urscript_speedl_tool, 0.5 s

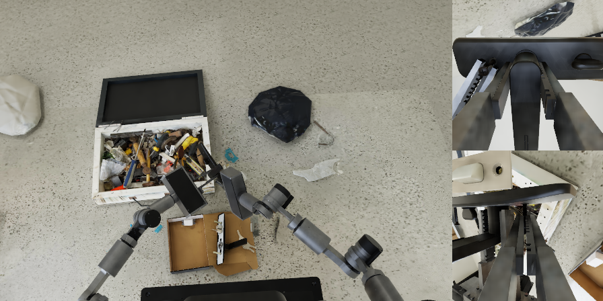R -41 1243 519, -45 67 59, 25 73 -64, 2. L -62 1235 547, 71 31 63, -56 -29 78, 22. Camera 1428, -1 89 46, 100 1 0

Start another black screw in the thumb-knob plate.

speedl(in_tool([-0.005, -0.005, 0.000, -0.01, -0.02, 0.02]), a=5) # right
rq_move(207) # right
speedl(in_tool([0.001, 0.000, 0.000, 0.00, 0.00, 0.00]), a=5) # left
rq_move(255) # left
